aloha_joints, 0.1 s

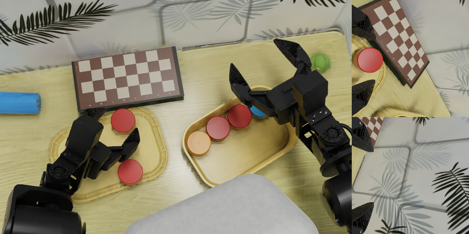R joints 24 -18 1 -141 -12 40 8, 442 -171 197, 87 31 -38, 35 -94 4, 92. L joints 20 18 -10 -131 -9 51 -31, 373 110 63, 57 -49 -66, -65 -76 0, 75. Camera 147 24 1119, 20 -3 -98, -16 -99 0
[0.357, 0.319, -0.175, -2.285, -0.149, 0.884, -0.545, 0.81, 0.424, -0.322, 0.014, -2.456, -0.206, 0.703, 0.141, 1.00]

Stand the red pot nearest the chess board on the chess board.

[0.352, 0.343, -0.188, -2.252, -0.104, 0.856, -0.501, 0.78, 0.433, -0.373, 0.069, -2.482, -0.190, 0.732, 0.169, 0.93]
